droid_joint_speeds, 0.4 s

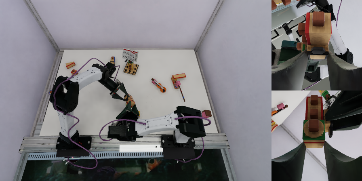R joints 88 93 58 -42 63 -58, 171 -32 170, 90 8 -43, 25 72 65, 31. L joints -29 114 82 -61 61 -52, 222 -3 161, -44 -76 -49, 56 -65 51, 31. Camera -154 -36 928, 48 -3 -88, -2 -100 2

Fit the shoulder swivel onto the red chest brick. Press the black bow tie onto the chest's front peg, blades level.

[-0.01, -0.02, -0.02, 0.05, 0.04, -0.03, 1.00, -0.01, 0.01, 0.02, -0.03, -0.03, 0.01, 0.39]
